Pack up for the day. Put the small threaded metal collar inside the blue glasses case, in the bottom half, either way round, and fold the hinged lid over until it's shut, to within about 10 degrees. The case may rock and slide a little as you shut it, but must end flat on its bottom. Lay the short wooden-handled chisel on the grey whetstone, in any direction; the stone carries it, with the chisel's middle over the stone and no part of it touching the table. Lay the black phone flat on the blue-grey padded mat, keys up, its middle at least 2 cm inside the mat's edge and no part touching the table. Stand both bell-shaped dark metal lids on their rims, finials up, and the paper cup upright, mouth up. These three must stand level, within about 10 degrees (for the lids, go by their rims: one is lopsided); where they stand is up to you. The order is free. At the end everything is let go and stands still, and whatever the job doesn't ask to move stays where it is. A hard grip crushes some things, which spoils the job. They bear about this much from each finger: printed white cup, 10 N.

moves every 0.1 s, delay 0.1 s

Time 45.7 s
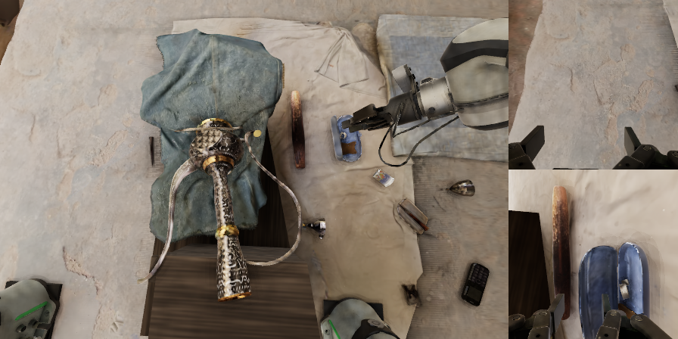C578 R564652312436577497577564503045e579524226 L318577269503589546600498496088e327529119

R501498492500498471540
R501499493500498472540
R502501495500499472540
R503503496501499472526
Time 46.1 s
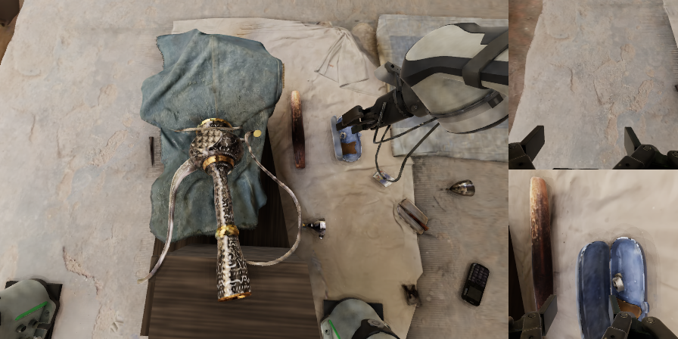C578 R563652310460592497592540504073e570517220 L318577269503589546600498496088e327529119

R504504497501499472512
R504504498501499472500
R504503499501499475500
R504502501501499478500
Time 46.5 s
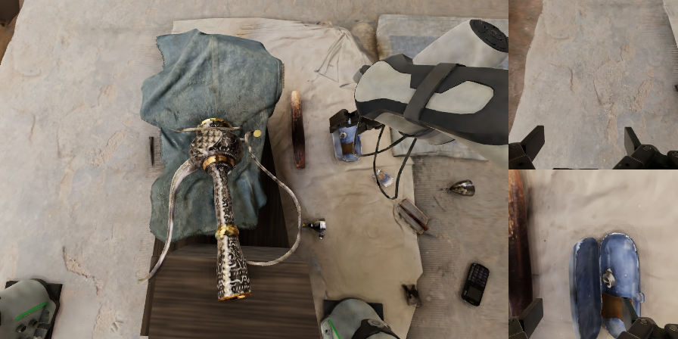C578 R562654309487599499599513504086e563515217 L318577269503589546600498496088e327529119

R505500502501499485500
R507499503501499491500
R510497504500499494500
R511496504500499496500
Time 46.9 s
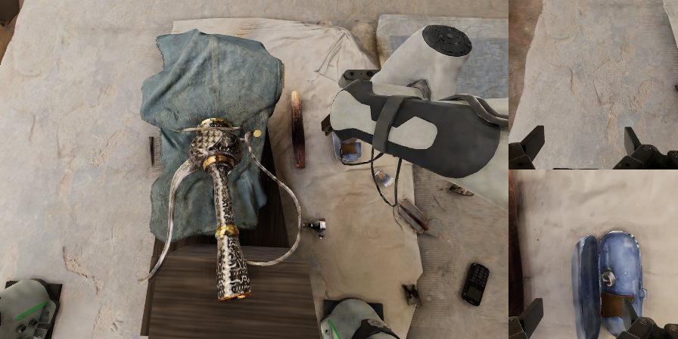C578 R561655309497600499600503504086e560514216 L318577269503589546600498496088e327529119

R510496504500499496500
R507496504500498496500
R504496504500498497500
R502497504
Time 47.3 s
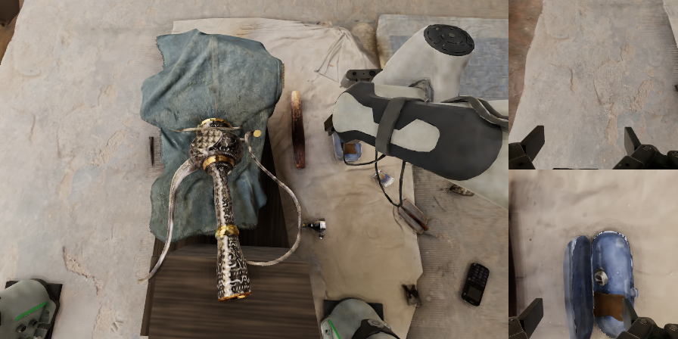C578 R563654309499600500600501505086e560514216 L318577269503589546600498496088e327529119

R500499503
R501500503
R501500503
R501501502
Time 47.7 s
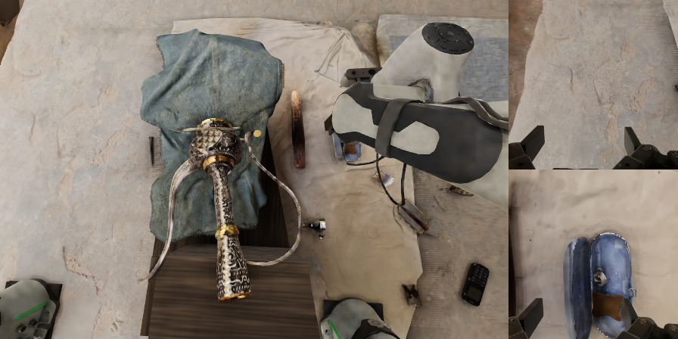C578 R563654309500600500600500505086e560514216 L318577269503589546600498496088e327529119

hold
hold
R500502501
R500502501
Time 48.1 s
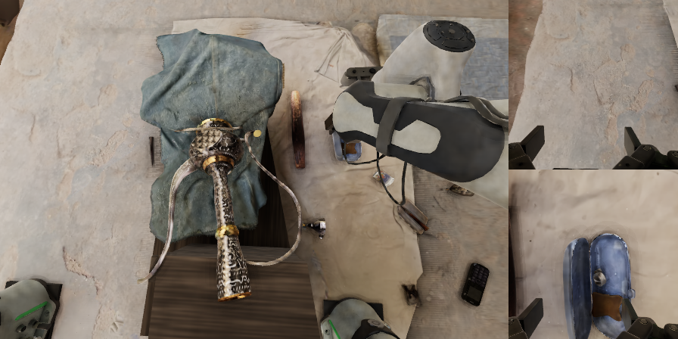C578 R564653309500600500600500505086e560514216 L318577269503589546600498496088e327529119

R500502501
R500503501
R500503501
R501508501500500497500
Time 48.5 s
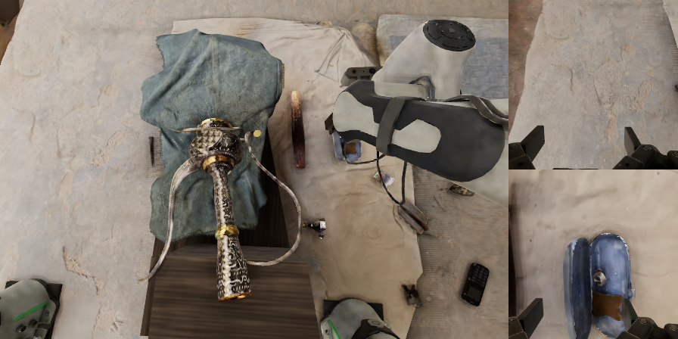C578 R564653309500600500600500505086e559514216 L318577269503589546600498496088e327529119

R502513502500501493500
R502515502501501492500
R500515503502500493500
R499512504502500495500
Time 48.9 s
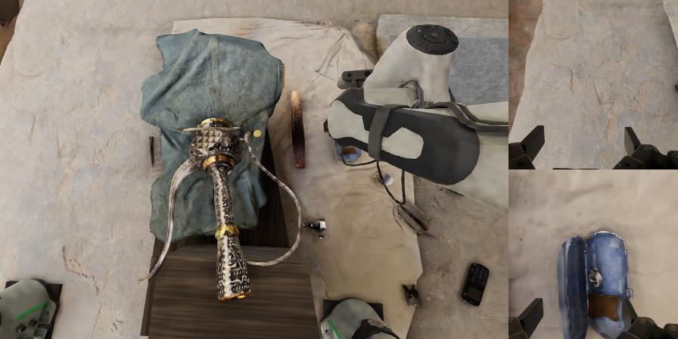C578 R564657309507600499600493505086e558515218 L318577269503589546600498496088e327529119

R501508503502500496500
R513504504502500498500
R523500505
R532498506
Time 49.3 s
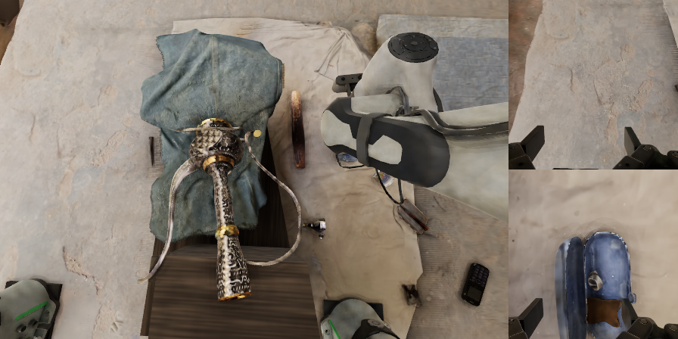C578 R566659309510599499599490504086e557516219 L318577269503589546600498496088e327529119

R537497506
R538497506
R538498505
R527499503
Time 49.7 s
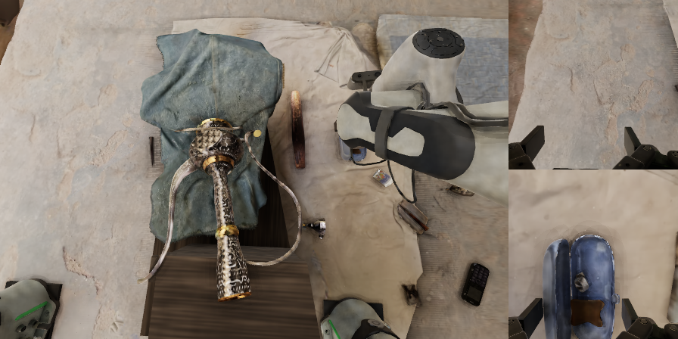C578 R577657311511599499599489503086e559517220 L318577269503589546600498496088e327529119

R524503502
R521505501
R519507501
R517509502
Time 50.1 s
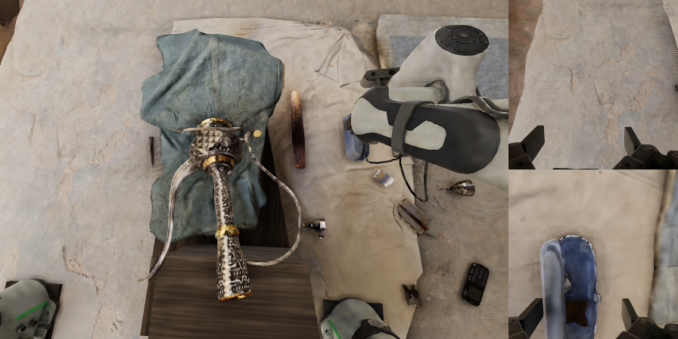C578 R583657311511599499599489504086e561517220 L318577269503589546600498496088e327529119

R514510503
R511509504
R509508504
R506506504
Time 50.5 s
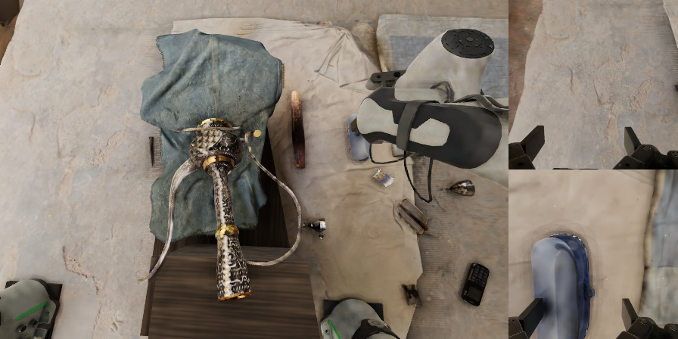C578 R587660311512599499599488504086e563518222 L318577269503589546600498496088e327529119

R505507504
R503509504
R502509504
R501507504
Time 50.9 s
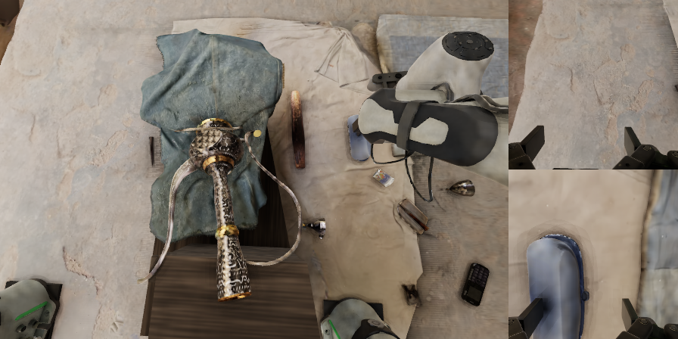C578 R589661311512599499599488504086e563519223 L318577269503589546600498496088e327529119

R500505503
R499503503502499502500
R498502503502499502500
R498502503502499502500
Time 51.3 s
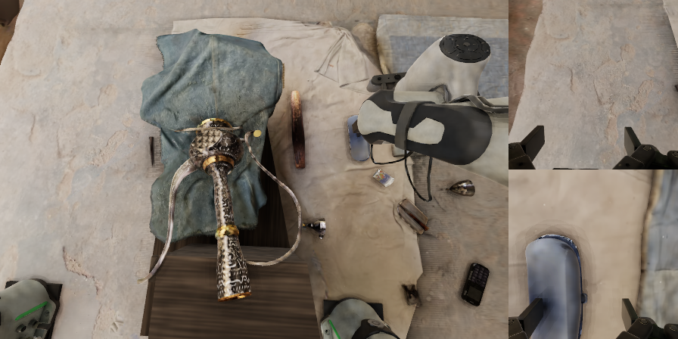C578 R589662311513599499599488504086e563520224 L318577269503589546600498496088e327529119

R498502502
R498502501
R498501500
R498501499
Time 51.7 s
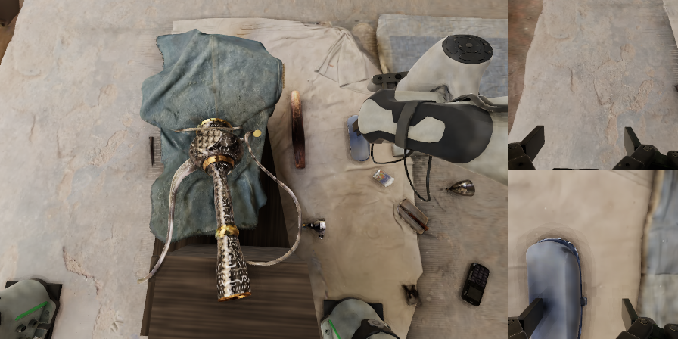C578 R589662312511599500599489505086e563520224 L318577269503589546600498496088e327529119

R498501499
R498501499
R498501499
hold
